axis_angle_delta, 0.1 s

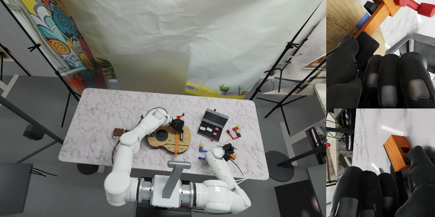R 343 -489 19, -28 -41 -87, -83 56 0, 22, tips 20 -136 208, 31 -153 191, 12 -122 113, 25 -126 115, 25 -115 98. L 518 -69 88, 15 3 -99, -3 -100 -3, 16, tips -9 154 187, 1 166 190, -9 130 109, -4 126 98, 9 126 85. Camera -80 13 1416, 50 3 -87, 7 -100 0

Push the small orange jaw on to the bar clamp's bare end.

right position: 0.0 -0.1 0.2; rotation: 0.70 -0.62 0.34 0.1; gripper: 0.0; thumb: 0.0 0.0 0.0
left gripper: 0.0; thumb: 0.0 0.0 0.0; index: 0.0 0.0 0.0
